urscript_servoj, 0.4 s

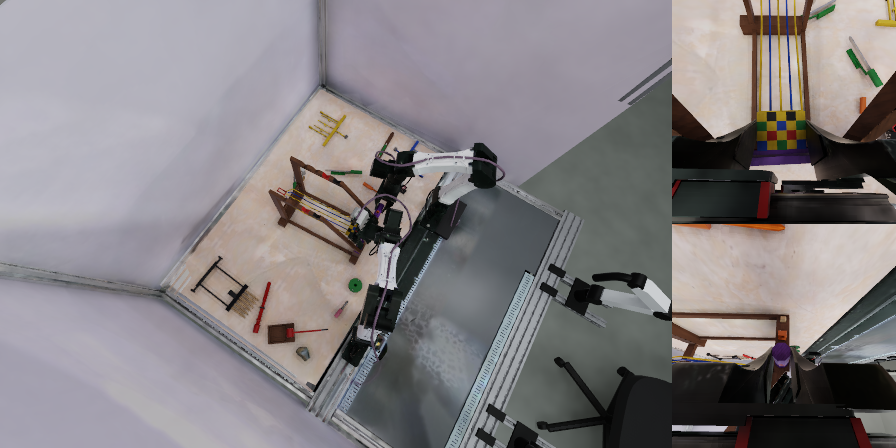R joints 20 77 52 -60 -14 107, 200 -148 108, -1 28 -96, -100 -8 -1, 24. L joints -72 102 69 -31 -55 -61, 240 -17 115, 85 2 -52, 4 -100 2, 72. Camera 128 300 1298, 15 -24 -96, -84 -54 1
servoj([0.3573, 1.3388, 0.9126, -1.0420, -0.2453, 1.8629]) # right
rq_move(187) # right
servoj([-1.2489, 1.7749, 1.1972, -0.5343, -0.9530, -1.0606]) # left
rq_move(49) # left

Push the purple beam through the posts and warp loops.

servoj([0.3484, 1.4225, 0.9884, -1.1081, -0.2535, 1.8460]) # right
rq_move(255) # right
servoj([-1.2488, 1.7745, 1.1972, -0.5344, -0.9533, -1.0614]) # left
rq_move(166) # left
